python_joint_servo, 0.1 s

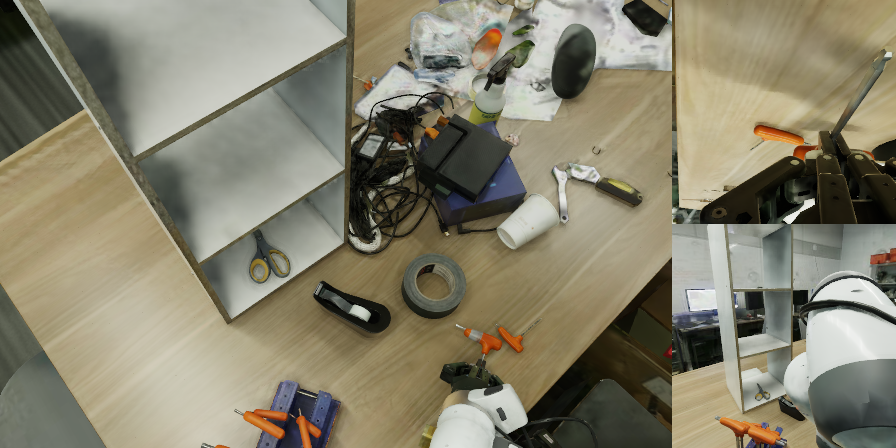R joints 64 64 -33 -153 40 198 70, 372 -113 51, 25 -64 -73, 90 43 -7, 5. Camera 361 236 1115, 35 -28 -89, -63 -78 -1
arm.servo_j([1.113, 1.110, -0.569, -2.669, 0.690, 3.460, 1.214])
arm.gripper.move(0.005)

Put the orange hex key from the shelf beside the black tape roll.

arm.servo_j([1.083, 1.176, -0.540, -2.618, 0.691, 3.474, 1.235])
arm.gripper.move(0.000)
